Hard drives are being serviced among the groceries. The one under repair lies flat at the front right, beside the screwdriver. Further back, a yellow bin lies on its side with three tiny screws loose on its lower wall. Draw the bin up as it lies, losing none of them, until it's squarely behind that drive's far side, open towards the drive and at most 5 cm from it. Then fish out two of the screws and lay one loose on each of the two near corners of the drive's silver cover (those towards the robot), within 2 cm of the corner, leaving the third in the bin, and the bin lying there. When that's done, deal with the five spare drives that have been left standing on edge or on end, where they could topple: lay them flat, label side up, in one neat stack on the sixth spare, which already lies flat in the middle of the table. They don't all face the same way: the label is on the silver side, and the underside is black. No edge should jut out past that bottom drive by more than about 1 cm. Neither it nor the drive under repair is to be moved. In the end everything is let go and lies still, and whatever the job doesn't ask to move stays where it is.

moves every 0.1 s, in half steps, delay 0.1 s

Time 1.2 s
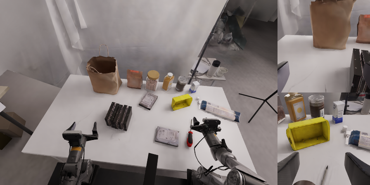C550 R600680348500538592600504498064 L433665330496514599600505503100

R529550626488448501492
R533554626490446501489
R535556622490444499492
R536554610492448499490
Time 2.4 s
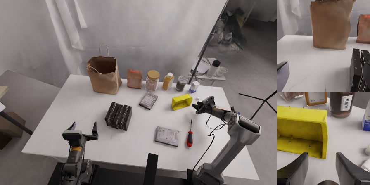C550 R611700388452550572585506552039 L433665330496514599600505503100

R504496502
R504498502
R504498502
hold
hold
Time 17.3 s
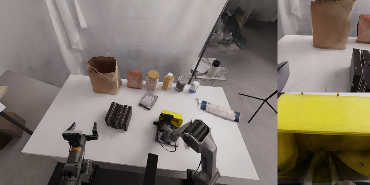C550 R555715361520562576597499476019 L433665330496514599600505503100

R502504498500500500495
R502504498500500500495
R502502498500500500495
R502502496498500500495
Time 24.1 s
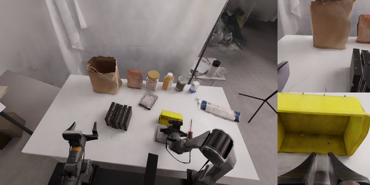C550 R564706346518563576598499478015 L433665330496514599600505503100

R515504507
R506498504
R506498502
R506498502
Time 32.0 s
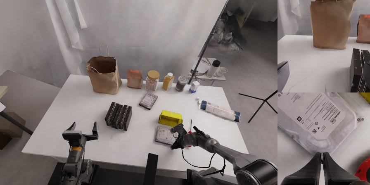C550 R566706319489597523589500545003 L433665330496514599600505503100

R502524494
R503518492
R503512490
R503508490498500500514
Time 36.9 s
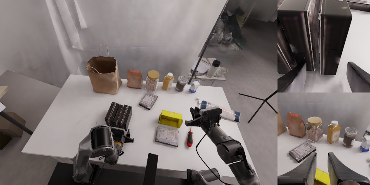C550 R572636336480531593598500521016 L482710344519544588598500479054

L517496549
L517496547
L515500537
L512504525
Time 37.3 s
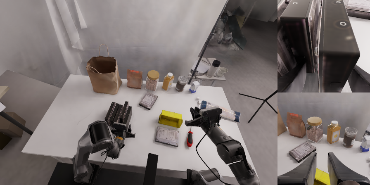C550 R572636336480531593598500521016 L484709350519543588598500479054

L509506513
L505506508
L502508504
L502508504
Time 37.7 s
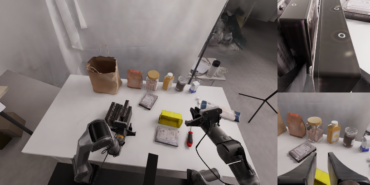C550 R572636336480531593598500521016 L485709352520542588598500478054

L502506504
L502508504
L502508504
L502508504
L500510498
L500512494494502502500
L497514490494502502500
L497516488492502505500
L495514490492502505460
L495512490494502504460
L495510492496502502462
L498508494496502502476
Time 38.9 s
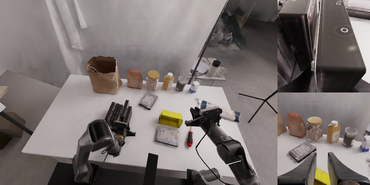C550 R572636336480531593598500521016 L485710352520544588598500478025

L497508492496502502476
L497508492496502502476
L504488494
L510466497500502500490
L512456495
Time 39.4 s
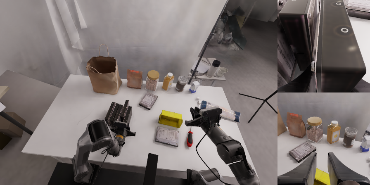C550 R572636336480531593598500521016 L485709351520545587598500478025

L512448497
L510454503506500500490
L509458511510500497490
L509460515514498493490
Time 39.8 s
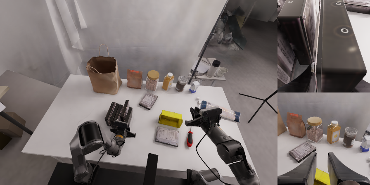C550 R572636336480531593598500521016 L485708349519551584597503476025

L511462517513498491490
L509462517513498491490
L511462517513498491490
L509464517514498493490
L507470516512498495490
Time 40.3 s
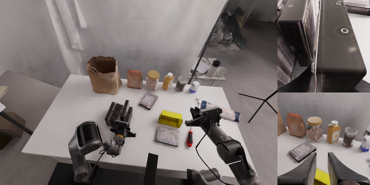C550 R572636336480531593598500521016 L486706349520549585597502476025

L503480510508498497490
L500490506
hold
hold
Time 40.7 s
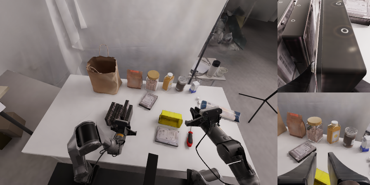C550 R572636336480531593598500521016 L486703351520546587597501477025

hold
L506490504505506510490
L514480505507512520490
L531460508513524537490
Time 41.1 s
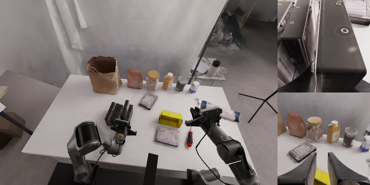C550 R572636336480531593598500521016 L487702351520545587597504476025

L543448511515532549490
L566448527513546549490
L585450542511558545490
L593460562509566539490
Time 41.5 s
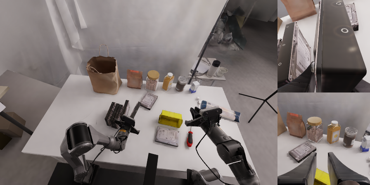C550 R572636336480531593598500521016 L494693355526542587587529460025

L593464572509572539490
L584472576507572544490
L572482577507568548490
L557490574508560554490
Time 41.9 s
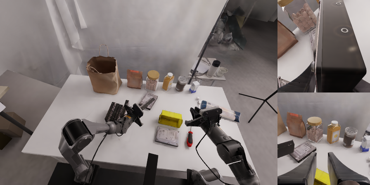C550 R572636336480531593598500521016 L508687369548546575558548434025

L547494573508550558490
L537494574512536561490
L529490576516526563490
L519492573518510563490
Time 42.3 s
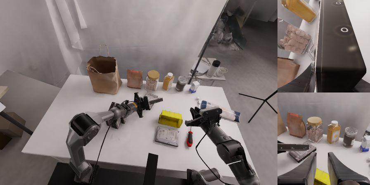C550 R572636336480531593598500521016 L517685382552557563517566427025

L506492554515498547490
L498490560521488549490
L501488568528480556490
L499486578532472562490
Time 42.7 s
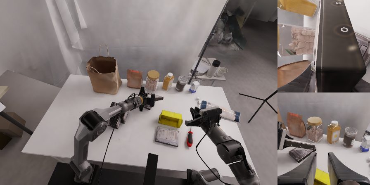C550 R572636336480531593598500521016 L520685393537563569492576435025

L493494573530464560490
L484500565530458556490
L477516544521464541490
L474524526514472527490
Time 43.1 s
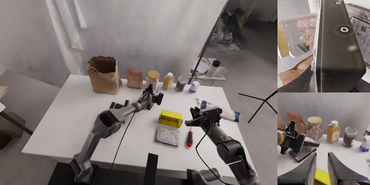C550 R572636336480531593598500521016 L524687404510558581474580446025

L471516514509478513490
L472502508506482506490
L472498506506484504490
L470494506504484506490
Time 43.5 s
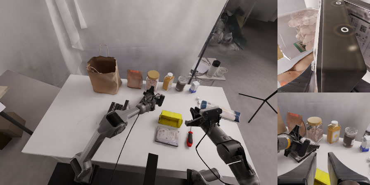C550 R572636336480531593598500521016 L524691406503556583470580448025

L470494504504484506490
L470492504504486506490
L470492504504486506490
L470492504502486506490
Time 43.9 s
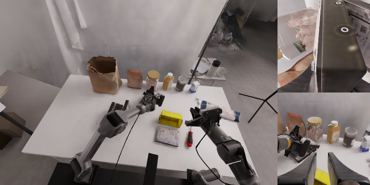C550 R572636336480531593598500521016 L524692406503555583471580448025

L472492504502486506490
L474492502502488504490
L480494501502490504490
L488496501
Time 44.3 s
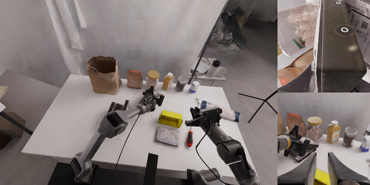C550 R572636336480531593598500521016 L522691406499554584472580448026

L494496500
L502496502
L504496502
L504496500
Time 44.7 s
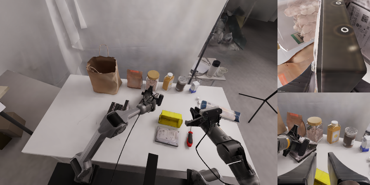C550 R572636336480531593598500521016 L520691406496554584472580447025

L504496500
L504498502
L504498502
L502496500
L502498500
hold
L496500500
L492500501
L492506501
L492512501
L494512500500500498509
L492512499
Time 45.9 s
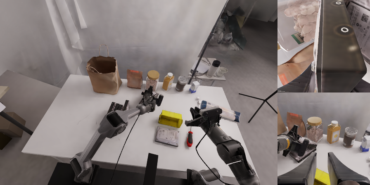C550 R572636336480531593598500521016 L520691406496553585471580448025

L487522491494498502514
L483532483492498505514
L478528475492500507523
L476526470492500507516
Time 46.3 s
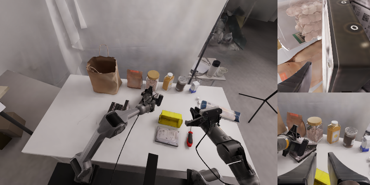C550 R572636336480531593598500521016 L519691405497553585472581449043

L478524467492500507522
L478522467494500504516
L484530471494500504520
L486538477494500506514
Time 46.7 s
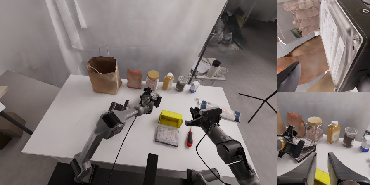C550 R572636336480531593598500521016 L517690402497553585472581448073

L491546483494500506517
L493550486492500507511
L495554490492500505509
L497558492492500507505
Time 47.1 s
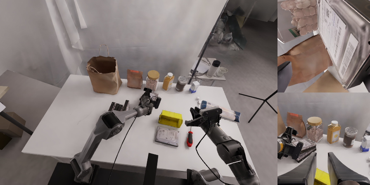C550 R572636336480531593598500521016 L516691401497553585472581449094

L500548496494500504505
L502534498496498500500
L502528498
L500526496
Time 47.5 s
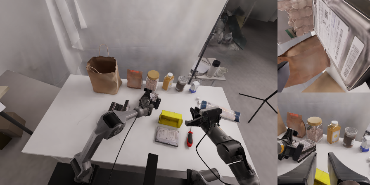C550 R572636336480531593598500521016 L516694401497553585473581448100

L500526496
L500528496
L500528494
L500528494
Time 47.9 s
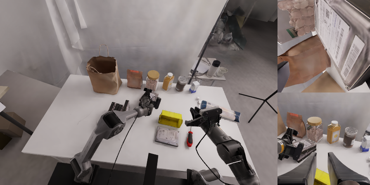C550 R572636336480531593598500521016 L516693401497553585473582449100

L500526496
L500520496
L500512496
L500506496
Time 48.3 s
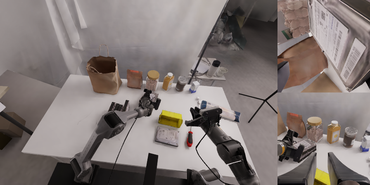C550 R572636336480531593598500521016 L516696401496554584472581448100

L500502496
hold
L500502496
hold
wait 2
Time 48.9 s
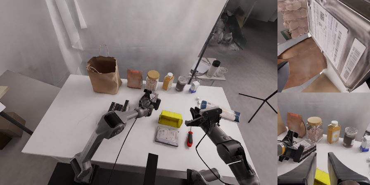C550 R572636336480531593598500521016 L516697401496554584472580447100

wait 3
L496500494
L491502487
L484502475
L480498467
L465492452495494490500
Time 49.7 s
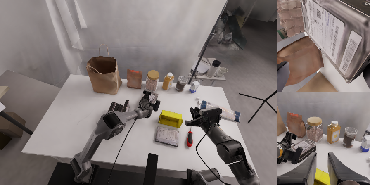C550 R572636336480531593598500521016 L515698397496555583473580446100

L452486443491486481500
L435488424480474465491
L424490409471464454491
L419488399466458446489
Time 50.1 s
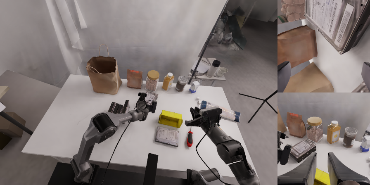C550 R572636336480531593598500521016 L507692387497559581489580441094

L419488395464454442493
L421490395464452442491
L425492395464452442493
L419496397464450448490
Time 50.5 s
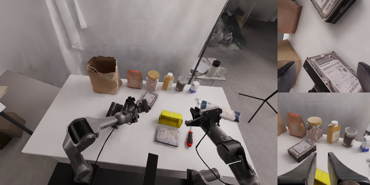C550 R572636336480531593598500521016 L494686369500573568530565430081

L413498400465448452493
L399504403467446458491
L383506402465444464493
L373522409467442464490
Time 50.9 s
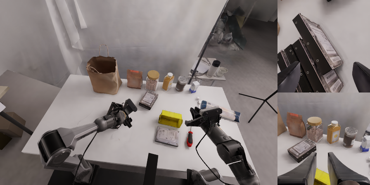C550 R572636336480531593598500521016 L480682353506582557565540435068

L372536415467440462493
L386558444481444457491
L402570469495448454493
L434580507507458461494
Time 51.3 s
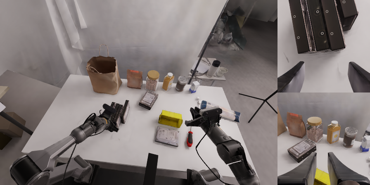C550 R572636336480531593598500521016 L458686340508588547591514460056

L458580533514468471500
L481564539511482485500
L490550533506492494500
L497534518
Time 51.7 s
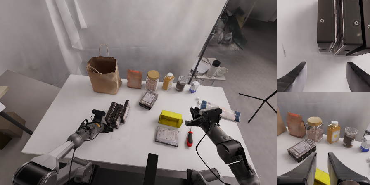C550 R572636336480531593598500521016 L452697343513583555597500476052

L496522506
L494516500
L494516498
L494516498
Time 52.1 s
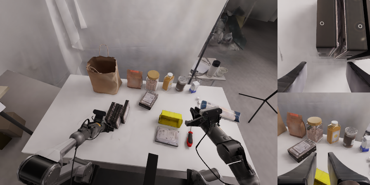C550 R572636336480531593598500521016 L452699345514582555597500476052

L494516498
L494512498
L496508498
hold
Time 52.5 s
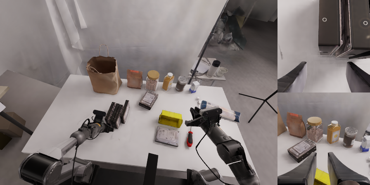C550 R572636336480531593598500521016 L452701344513583554597500477052

hold
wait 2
L504498506
L509498511502500500500
L514490523506500500500
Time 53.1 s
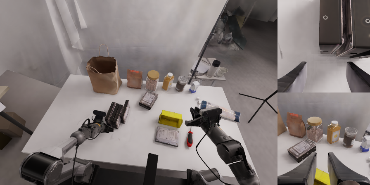C550 R572636336480531593598500521016 L451701344513584553597500477052

L518478535512502497500
L519472545514502495500
L519472547514502495500
L520476555510502497500
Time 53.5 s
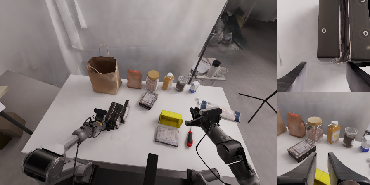C550 R572636336480531593598500521016 L453700348513582556597500477052

L521474567512500495500
L500500500500500500500
L500500500
L502490502
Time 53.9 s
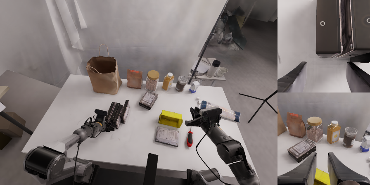C550 R572636336480531593598500521016 L452703345512585552597501476052

L505484508506500498500
L502486506
L502490506
L502490504
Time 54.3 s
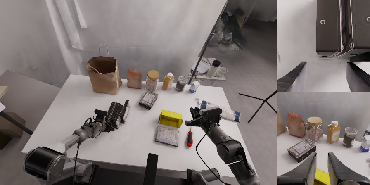C550 R572636336480531593598500521016 L452703346512584553597501476052

L505484508
L507482512506498498500
L507482516
L507482516
